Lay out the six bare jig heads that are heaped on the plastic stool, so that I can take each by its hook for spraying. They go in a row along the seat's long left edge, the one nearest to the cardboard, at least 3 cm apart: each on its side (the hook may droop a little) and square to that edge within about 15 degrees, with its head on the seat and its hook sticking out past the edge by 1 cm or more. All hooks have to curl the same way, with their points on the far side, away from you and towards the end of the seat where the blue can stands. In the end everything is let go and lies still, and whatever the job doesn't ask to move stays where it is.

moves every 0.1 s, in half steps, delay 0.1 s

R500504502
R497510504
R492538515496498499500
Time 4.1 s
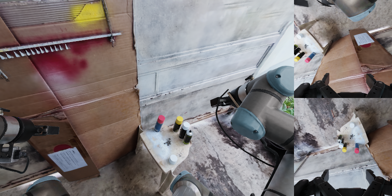C547 R584625356500587549400502496087 L400627324497588548400498496088

R488564527494496499500
R477612547490494499500
R471650563486492498500
R463684578484490498462
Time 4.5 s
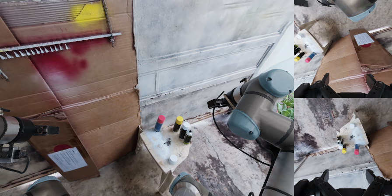C547 R582633360499588547400502494087 L400627324497588548400498496088

R456708585482488498462
R453722591480488495462
R451728592480488495490
R449732594480488495471
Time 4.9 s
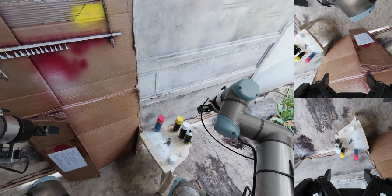C547 R577661372498592539401503488058 L400627324497588548400498496088

R449734594480486495485
R449736594480486497500
R449736594478486497500
R449736594478486497500
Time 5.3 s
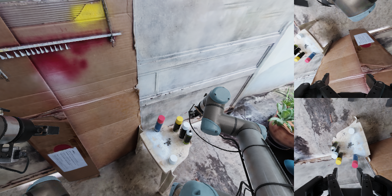C547 R572686382498595532401503483049 L400627324497588548400498496088

R449736594478488497500
R451736594480488495500
R451736594480488495500
R451736594480486495500
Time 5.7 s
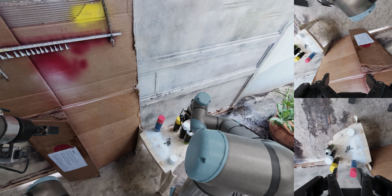C547 R565717395498597522403503477049 L400627324497588548400498496088

R451736594480486495500
R451736596480486497500
R451736596480486497500
R451738596480488497500
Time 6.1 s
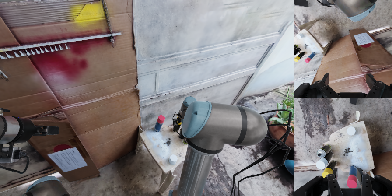C547 R559745407498599514404502471049 L400627324497588548400498496088

R453738596480488497500
R453738593480488495500
R456738589480488495500
R461738575482490496500
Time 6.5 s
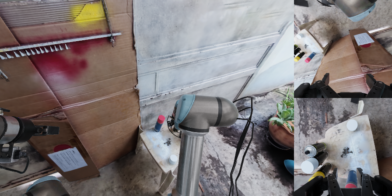C547 R555770417499600507406501467049 L400627324497588548400498496088

R467738562486490498500
R476736543490494499500
R484736526494496499500
R490720515
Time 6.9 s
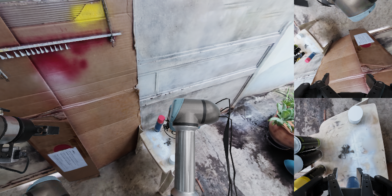C547 R551801425500600501407500463049 L400627324497588548400498496088

R495706507
R498664502
R498628500
R498584500
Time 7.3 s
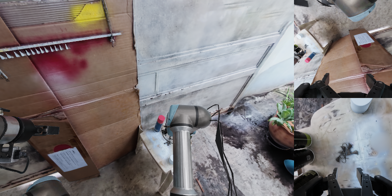C547 R550821425500600500407500463049 L400627324497588548400498496088

R498552500
R500530500
R500516500
R500508500
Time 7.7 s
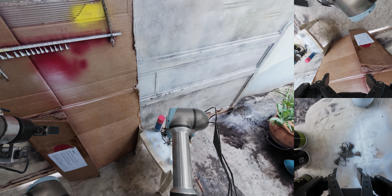C547 R550827425500600500407500463049 L400627324497588548400498496088

hold
hold
hold
hold
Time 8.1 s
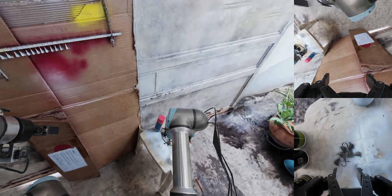C547 R550828425500600500407500463049 L400627324497588548400498496088

hold
R498498498498492500484
R497500495498484500484
R492502487498450502484
R485506478498418502490
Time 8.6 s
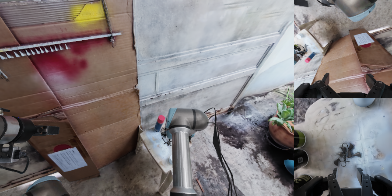C547 R550828425500600500409500459041 L400627324497588548400498496088

R478508467497382504492
R473510460497358506500
R470512456497340508500
R470512454497332508500
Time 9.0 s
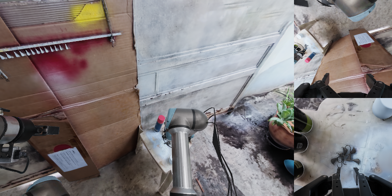C547 R547829420499600498447497415033 L400627324497588548400498496088

R468512453499326510500
R468512453499324510500
R468512453500328512500
R468512453500330512500
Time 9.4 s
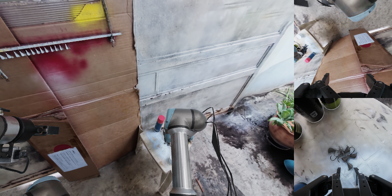C547 R543831414497600495515496401033 L400627324497588548400498496088

R473510462501360510500
R478508469501388508500
R487504480501426506500
R492502487501456504500
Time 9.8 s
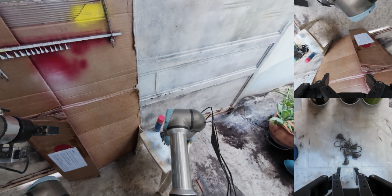C547 R541832410496600494559497419033 L400627324497588548400498496088

R495502491500476502500
R497500495500488502500
hold
hold
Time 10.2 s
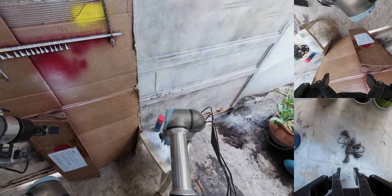C547 R540832409496600494567498426033 L400627324497588548400498496088

hold
hold
hold
hold
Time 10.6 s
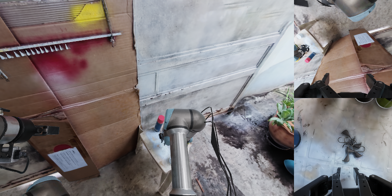C547 R540832409495600493567498426033 L400627324497588548400498496088

hold
R505500505
R509500509
R514508514500502500500
R520516519500504498500
R516530514
R513544508
R508544503
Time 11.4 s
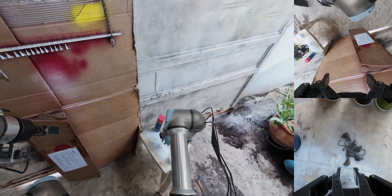C547 R542834411496600494566498425033 L400627324497588548400498496088

R504542501
R502532498
R502524498
R502516498
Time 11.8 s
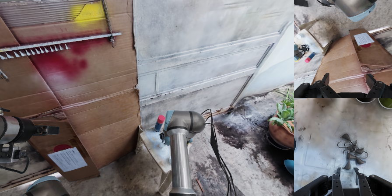C547 R542838412496600493566498425033 L400627324497588548400498496088

R502510498
R502508498500500500466
R502506498500500500466
R502504498500500500466
